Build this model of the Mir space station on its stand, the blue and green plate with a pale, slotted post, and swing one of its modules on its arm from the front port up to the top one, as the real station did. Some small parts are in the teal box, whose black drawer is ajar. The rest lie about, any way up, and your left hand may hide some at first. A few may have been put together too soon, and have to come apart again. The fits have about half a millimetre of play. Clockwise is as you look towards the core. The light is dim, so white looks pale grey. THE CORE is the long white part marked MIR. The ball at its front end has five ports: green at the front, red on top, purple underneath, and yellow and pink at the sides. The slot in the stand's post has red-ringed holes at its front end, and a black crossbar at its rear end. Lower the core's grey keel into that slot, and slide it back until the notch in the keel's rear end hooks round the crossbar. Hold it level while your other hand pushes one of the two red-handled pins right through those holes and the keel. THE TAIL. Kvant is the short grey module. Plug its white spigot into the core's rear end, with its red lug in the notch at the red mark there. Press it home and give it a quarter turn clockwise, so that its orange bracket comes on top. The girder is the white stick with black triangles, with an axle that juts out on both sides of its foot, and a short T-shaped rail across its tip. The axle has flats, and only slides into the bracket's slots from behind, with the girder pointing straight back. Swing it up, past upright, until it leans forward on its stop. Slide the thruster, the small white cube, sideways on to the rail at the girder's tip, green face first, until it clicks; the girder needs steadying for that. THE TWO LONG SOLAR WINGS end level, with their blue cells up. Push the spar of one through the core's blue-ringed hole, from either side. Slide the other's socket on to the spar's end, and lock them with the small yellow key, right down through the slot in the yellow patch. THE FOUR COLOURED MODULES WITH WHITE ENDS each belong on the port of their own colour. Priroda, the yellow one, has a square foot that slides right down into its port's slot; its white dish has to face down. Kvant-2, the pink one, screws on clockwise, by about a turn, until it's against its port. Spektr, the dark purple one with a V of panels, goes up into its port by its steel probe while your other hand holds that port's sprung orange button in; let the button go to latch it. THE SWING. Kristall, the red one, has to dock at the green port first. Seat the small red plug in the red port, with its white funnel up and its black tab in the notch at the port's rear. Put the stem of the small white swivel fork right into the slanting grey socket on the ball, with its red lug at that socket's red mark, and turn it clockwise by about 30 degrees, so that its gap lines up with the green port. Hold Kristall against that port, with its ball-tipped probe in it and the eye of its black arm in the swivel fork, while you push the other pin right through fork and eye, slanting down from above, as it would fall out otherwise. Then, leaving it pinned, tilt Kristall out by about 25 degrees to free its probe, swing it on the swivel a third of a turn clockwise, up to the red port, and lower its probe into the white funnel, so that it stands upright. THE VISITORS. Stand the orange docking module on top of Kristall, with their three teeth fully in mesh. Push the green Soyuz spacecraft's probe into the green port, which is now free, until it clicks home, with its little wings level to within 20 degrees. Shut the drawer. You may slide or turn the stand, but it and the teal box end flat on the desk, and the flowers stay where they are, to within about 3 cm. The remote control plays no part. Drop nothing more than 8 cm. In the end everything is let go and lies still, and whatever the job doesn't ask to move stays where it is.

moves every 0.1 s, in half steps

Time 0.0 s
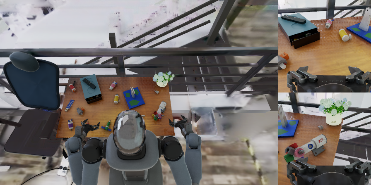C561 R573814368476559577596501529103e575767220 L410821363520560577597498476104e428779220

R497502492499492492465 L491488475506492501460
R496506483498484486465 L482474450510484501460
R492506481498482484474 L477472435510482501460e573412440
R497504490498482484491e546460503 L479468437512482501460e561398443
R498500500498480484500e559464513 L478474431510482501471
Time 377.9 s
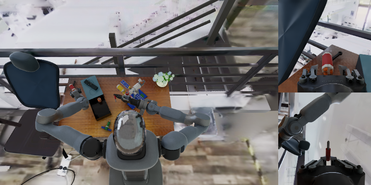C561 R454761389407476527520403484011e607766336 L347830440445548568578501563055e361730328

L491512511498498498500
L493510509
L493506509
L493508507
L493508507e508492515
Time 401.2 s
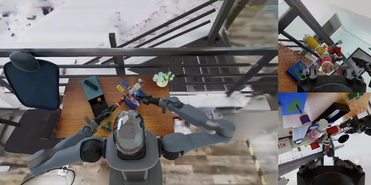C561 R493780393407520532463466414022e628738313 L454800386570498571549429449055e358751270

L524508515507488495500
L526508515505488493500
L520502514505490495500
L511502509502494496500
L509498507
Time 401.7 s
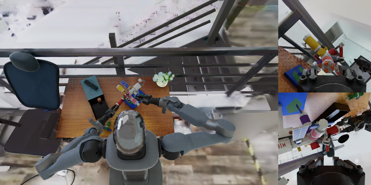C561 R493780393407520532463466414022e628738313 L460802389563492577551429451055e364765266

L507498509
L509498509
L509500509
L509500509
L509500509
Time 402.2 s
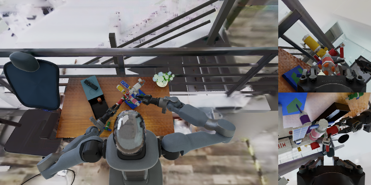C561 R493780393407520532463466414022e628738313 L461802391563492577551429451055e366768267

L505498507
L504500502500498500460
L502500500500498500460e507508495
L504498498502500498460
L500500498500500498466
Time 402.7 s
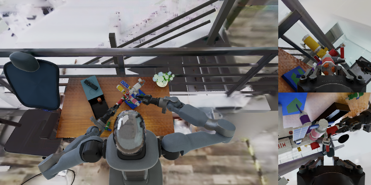C561 R493780393407520532463466414022e628738313 L462802392563491577551429451034e366769267

L500500500500500500466
L500498500500500500466
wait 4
L498492496489498511490
L495484493477498522490
L498480486475492521490
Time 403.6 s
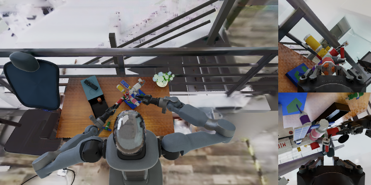C561 R493780393407520532463466414022e628738313 L461800391561505579558430459034e361760268

L504482482478484520490
L507482479478478518490
L507482479480476518490
L504480484485486522490e493478509
L501480492491498527490e487466525
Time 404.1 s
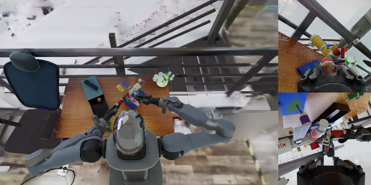C561 R493780393407520532463466414022e628738313 L461796388545527585575436481034e357748271

L498478502497510530490
L495480507499518530490
L495480511500522530490
L499480512500522530490
L494480513501518528490
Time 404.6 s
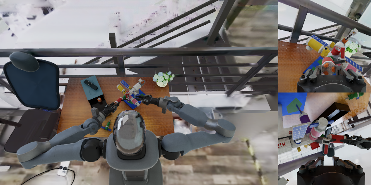C561 R493780393407520532463466414022e628738313 L460791390548542577586461468034e353733279

L496480514501520528490
L496480514500520530490
L498478516502520530490
L500478516502520530490
L502480516501520528490
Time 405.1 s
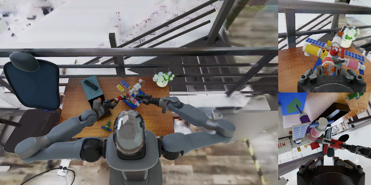C561 R493780393407520532463466414022e628738313 L460786393548555568586485452034e353727286

L504480517500520530490
L504480517500522530490
L506480515500522530490
L506480515500520530490
L509482513500520530490
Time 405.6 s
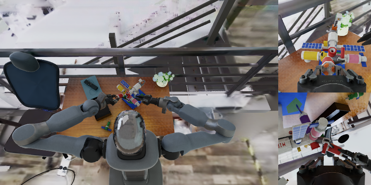C561 R493780393407520532463466414022e628738313 L461782396543568559576508436034e355709301

L511482513501520528490
L513484514500520530490e544394551
L513484514500520530490e557382549
L511484513500520530490
L513484512500520530490
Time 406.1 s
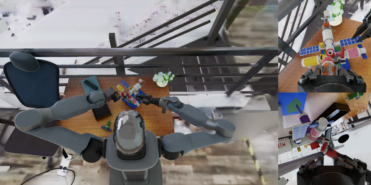C561 R493780393407520532463466414022e628738313 L465778399534578552558527423034e368685315

L515486510500520530490e577402533
L517488510500520530490e590398527
L515488510500520530490
L517490510500520530490
L519490508500520530490e599424514
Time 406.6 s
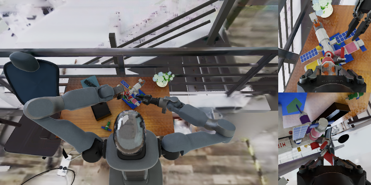C561 R493780393407520532463466414022e628738313 L470775401521586548533540414034e388665322

L519492506500520530490e612422505
L515494506501518526490
L513496506501514522490
L512496503500510518490e584458492
L506498503501506510490e577458481
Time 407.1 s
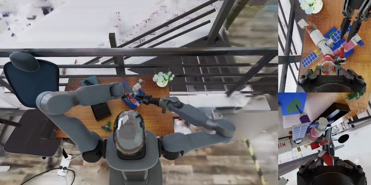C561 R493780393407520532463466414022e628738313 L474774401510588546513545411034e409653323

L504498504499506510490
L505498505497508512490
L507498505496508514490e563480493
L509500505495508511490e567480492
L505498507497506510490
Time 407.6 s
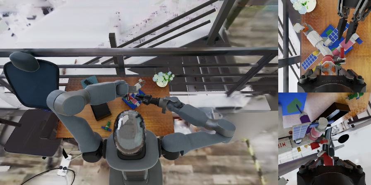C561 R493780393407520532463466414022e628738313 L476774402504590543502543410034e424647321

L500498504
hold
hold
hold
hold
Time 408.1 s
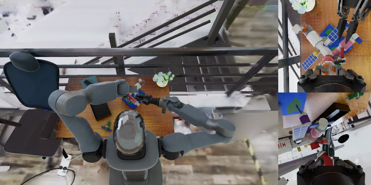C561 R493780393407520532463466414022e628738313 L476774402503590543500543410034e426647321

hold
hold
hold
hold
hold
L500502504494500501490
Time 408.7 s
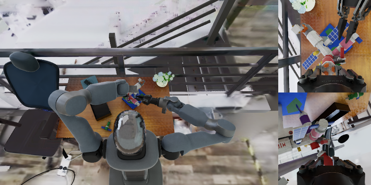C561 R493780393407520532463466414022e628738313 L476774402503591542500542409034e426647321

L501502508488500501490
L501504512484498500490
L501504512486498500490
L501504510486498500490
L501504510486500500490
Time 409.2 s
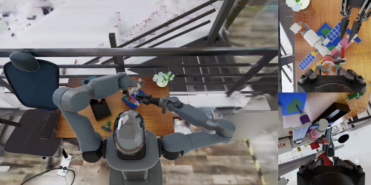C561 R493780393407520532463466414022e628738313 L476774405501595530500530405034e428649326

L501506512484500500490
L501506510484500500490
L501506510486498498490
L501508510486498498490
L501508510484500500490
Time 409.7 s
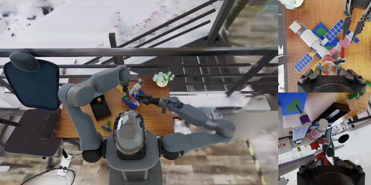C561 R493780393407520532463466414022e628738313 L476776407501599517500517401034e431652333

L501506510484500500490e496524538
L501506510486500500490e489526539
L503508508484500498490
L503508508484500498490
L501508508486498498490
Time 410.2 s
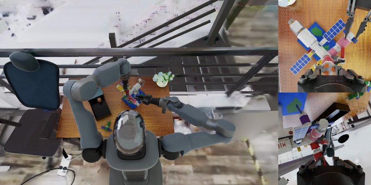C561 R493780393407520532463466414022e628738313 L476777409501600504500504400034e432657341

L502506504492498499490
L502504502e493510511
Le491506507
hold
hold
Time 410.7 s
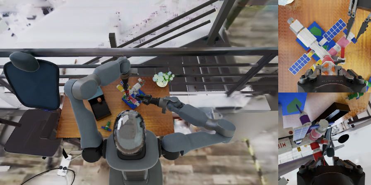C561 R493780393407520532463466414022e628738313 L476777409501600502500502400034e432659343

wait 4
L500502498500502500514
L500502498500502500512
L502502498500500500510
hold
hold
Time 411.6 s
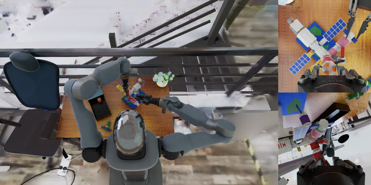C561 R493780393407520532463466414022e628738313 L476778409501600502500502400044e431659343

hold
hold
L500474498
L500448498
L496430500502498500500
L491434495502496500500e479482471
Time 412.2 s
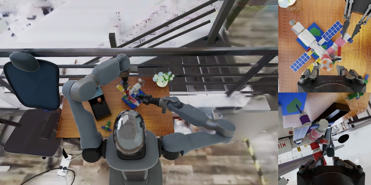C561 R493780393407520532463466414022e628738313 L475768408501600501501501400044e431656339

L473458473500486500500e464480464
L463480453500478498500
L463496451500482500500
L462500449500482502500
L456500445500478502500e493470439
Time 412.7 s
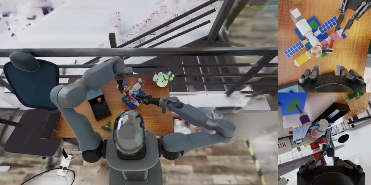C561 R493780393407520532463466414022e628738313 L468764397501600501518501402044e423651329

L451498440500478500500e500466430
L464500462500488502500
L466502460500486502500
L462500449500478500500e507476438
L453498440500476500500e515472423
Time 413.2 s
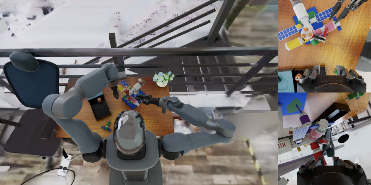C561 R493780393407520532463466414022e628738313 L459764385502600502535501406044e423645315

L464500462500486502500
L473524469500484502500
L474544467500478500500e526490481
L467552458498476502500e535490480
L466556462500476504500
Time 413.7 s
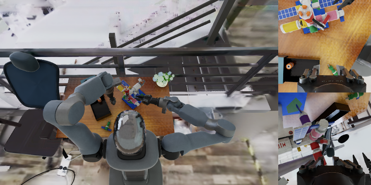C561 R493780393407520532463466414022e628738313 L452771377501600502549501413044e427642308

L472560465500476502500
L472564463498478500500
L481542474498486500500
L481542474498484500500
L479552473500480500500
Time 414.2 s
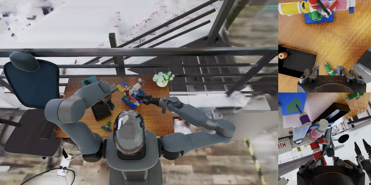C561 R493780393407520532463466414022e628738313 L447785370500600503566502425044e428643311

L472564461498478502500
L483540474498486502500
L483540474498486502500e475512523
L479552475500478500500e462516534
L481564459496476498500
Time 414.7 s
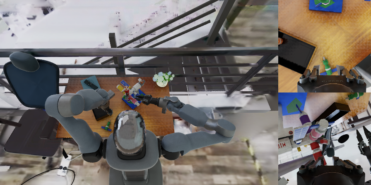C561 R493780393407520532463466414022e628738313 L442798364499600502578502437044e424646317

L485540474498486500500
L483540474498486500500e465518528
L479552473500480500500e451528539
L478564461498476500500
L487540474498484500500
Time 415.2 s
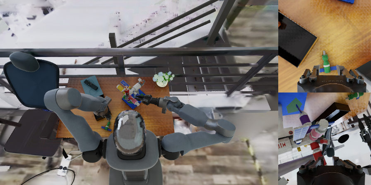C561 R493780393407520532463466414022e628738313 L437810357499600502587502451044e418651327

L485540474498484500500e456530529
L481550476500480500500e439542537
L484554466498480498500
L485542474498486500500
L490536483498492500500
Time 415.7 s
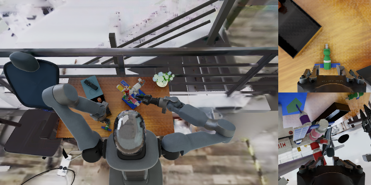C561 R493780393407520532463466414022e628738313 L434821352499600502593502463044e410659335

L495532491e471534527
L495528495500496500500e469532523
L500522502
L500518502
L500514502
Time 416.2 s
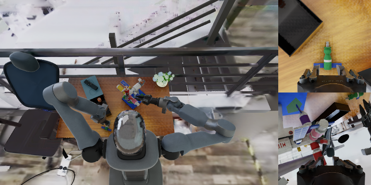C561 R493780393407520532463466414022e628738313 L433827351498600501594502465044e406665341

L500512504
L500512504e483516508
L500512504500498500500e479518506
L500510502
L500506504
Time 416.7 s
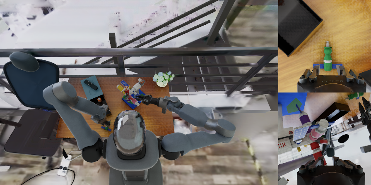C561 R493780393407520532463466414022e628738313 L433830350498600500594502466044e404668343

L500504504
L500502504
L500500504
L500500504
L500500504
L500500504
L500500504
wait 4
L500516502
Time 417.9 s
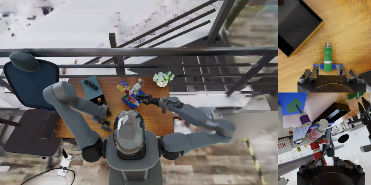C561 R493780393407520532463466414022e628738313 L433831351499600501594502466044e403669343

L502530502
L502532498
L502524500e488528519
L502514500e485520508
L504512498
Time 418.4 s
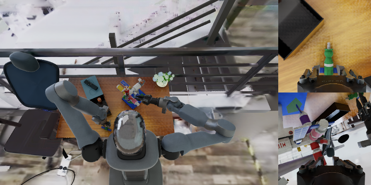C561 R493780393407520532463466414022e628738313 L432837351498600501594502466044e402675348

L502514498
L502514500
L502512500
L502512500
L502512498
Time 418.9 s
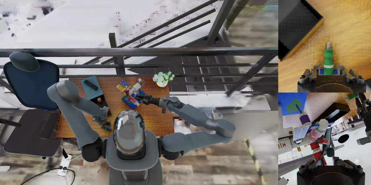C561 R493780393407520532463466414022e628738313 L433840351498600501594502466044e401678351

L502508500
L502504500500500500460e492506499
L502502500500500500460e492504497
L502500496498500498467
L502500498498500498476
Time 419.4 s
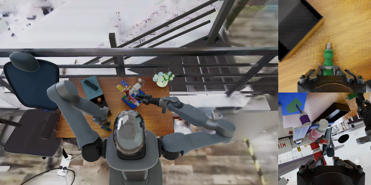C561 R493780393407520532463466414022e628738313 L433841351499600501594502466024e400680351

L502500498500500500476
L500500498500500500476
hold
L503500494
L502500496
L502500496
L500500496
L502500496
L502500496
L500500496
L500500496
L502500496
L502500496
L500500496
L500500496
L502500496
L502500496
L500500496
L500500496
L502500496
L502500496
L500500496
L500500496
L502500496
L502500496
L500500496
L500500496
L502470498
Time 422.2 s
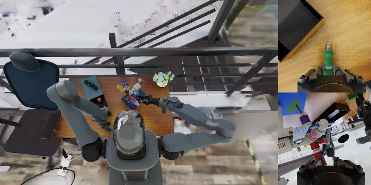C561 R493780393407520532463466414022e628738313 L433840352499600501594502466024e400679350

L504442500
L519434526500510498490
L531440544500520498490
L540438569504524498490e515464472
L542438575504526498490e519466476
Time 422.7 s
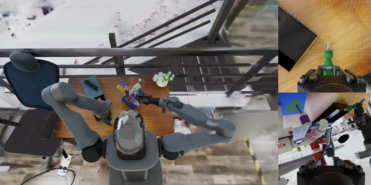C561 R493780393407520532463466414022e628738313 L437826358499600500590501456024e402668342

L543438578504526498490
L541436579504526498490
L543436580504526498490
L543436580504524498490e556466488
L546440576504522498490e567466494
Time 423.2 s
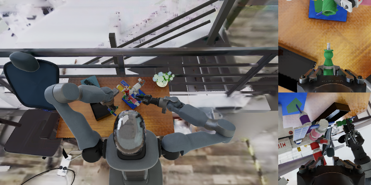C561 R493780393407520532463466414022e628738313 L448811376502600502577500436024e410661338

L541444577504522500490
L532466554502512500490
L523488531e542490505
L513500508e546488503
L507498509
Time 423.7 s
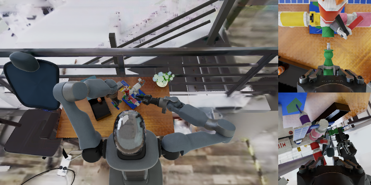C561 R493780393407520532463466414022e628738313 L455804388502600503570501429024e421658339

L507498511
L509500507
L512500503
L512500503e520496502
L508500501e516496500
